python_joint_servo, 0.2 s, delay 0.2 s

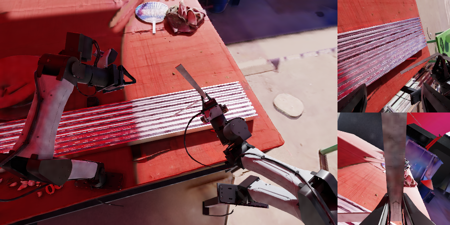R joints 39 66 23 51 10 -32, 305 -99 280, 87 48 13, 36 -79 50, 16. L joints -4 78 95 -74 35 -19, 290 195 340, 41 -60 -69, -7 -77 63, 65. Camera -104 15 839, 50 3 -87, 10 -100 2
right.servo_j([0.680, 1.149, 0.397, 0.888, 0.172, -0.552])
right.gripper.move(0.016)
left.servo_j([-0.066, 1.359, 1.662, -1.296, 0.604, -0.330])
left.gripper.move(0.065)

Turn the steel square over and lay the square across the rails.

right.servo_j([0.508, 1.408, 0.559, 1.131, -0.353, -0.748])
right.gripper.move(0.000)
left.servo_j([-0.166, 1.386, 1.655, -1.282, 0.905, -0.544])
left.gripper.move(0.053)
